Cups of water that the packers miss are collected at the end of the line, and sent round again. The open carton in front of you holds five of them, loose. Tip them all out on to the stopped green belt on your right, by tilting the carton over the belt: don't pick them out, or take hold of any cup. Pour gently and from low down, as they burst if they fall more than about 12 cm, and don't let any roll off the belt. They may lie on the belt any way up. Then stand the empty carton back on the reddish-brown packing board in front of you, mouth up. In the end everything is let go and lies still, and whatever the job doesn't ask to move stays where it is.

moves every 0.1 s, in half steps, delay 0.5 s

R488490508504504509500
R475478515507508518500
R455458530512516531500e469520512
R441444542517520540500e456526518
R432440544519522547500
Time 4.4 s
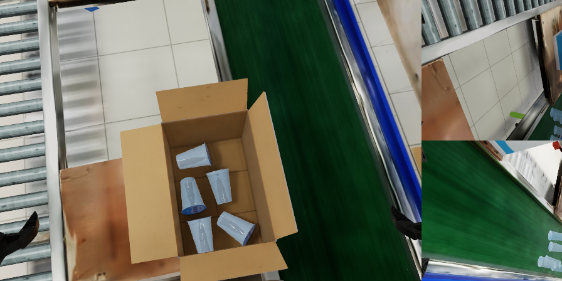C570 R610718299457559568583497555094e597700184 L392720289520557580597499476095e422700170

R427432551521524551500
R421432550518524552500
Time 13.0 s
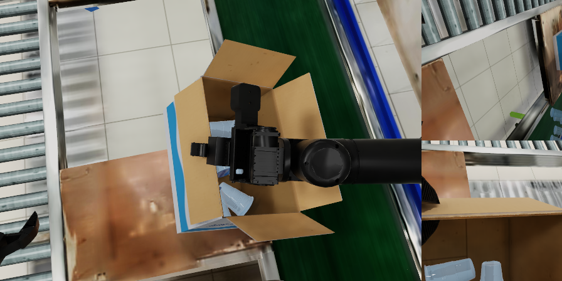C570 R493701316449580531586550514013e609649287 L392720289520557580597499476095e422700170

R497492504
R497492504
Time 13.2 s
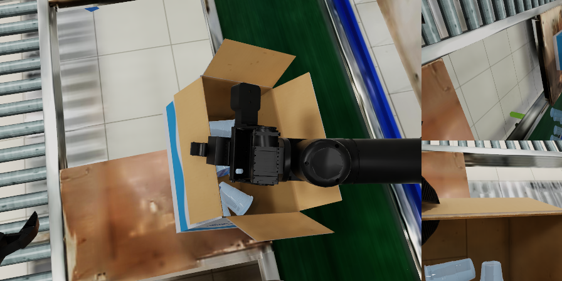C570 R493701317449580531586550514013e609649287 L392720289520557580597499476095e422700170

R498494502
R500496502
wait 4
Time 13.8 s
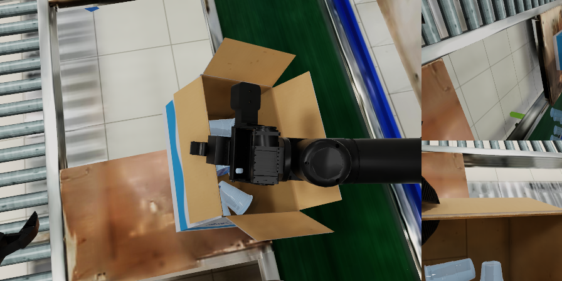C570 R492700317448580531586550514013e609649287 L392720289520557580597499476095e422700170

R500492522499500504490
R498488544497500507490
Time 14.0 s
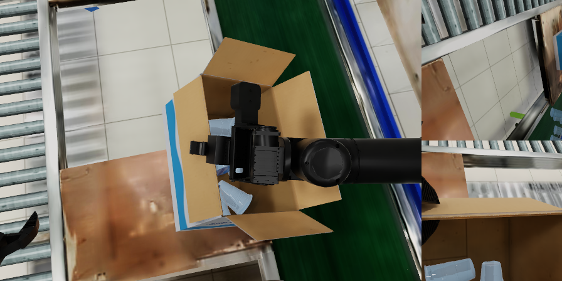C570 R492700317448580531585550514013e609649287 L392720289520557580597499476095e422700170

R497478587497506518490
R496474615493508525490
R500474628494512533490
R502480627493514537490e492536500
R510488594492512541490e506546489
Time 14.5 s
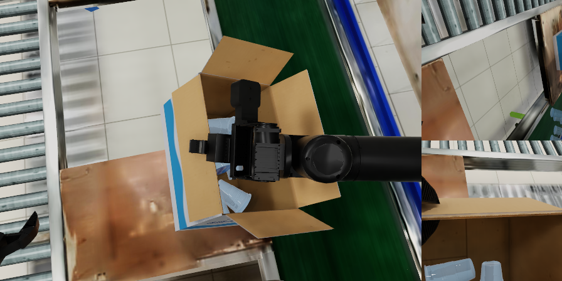C570 R492699319446579530584552515013e609649287 L392720289520557580597499476095e422700170

R518494565491514545490
R533500527493514548490
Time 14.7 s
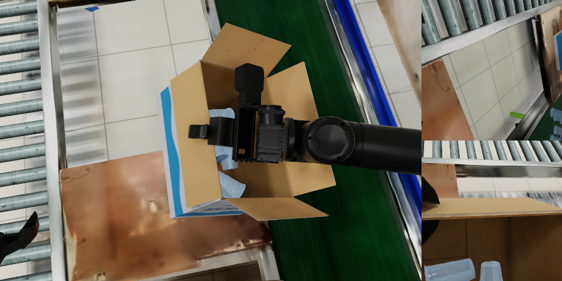C570 R491697328441575529580558513013e609648287 L392720289520557580597499476095e422700170

R546504505494514550490
R556510493495512548490
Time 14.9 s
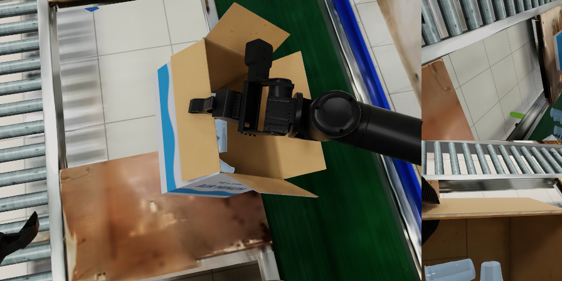C570 R491694341433568530572568509013e609650287 L392720289520557580597499476095e422700170

R559514489497510548490
R569518489496512550490
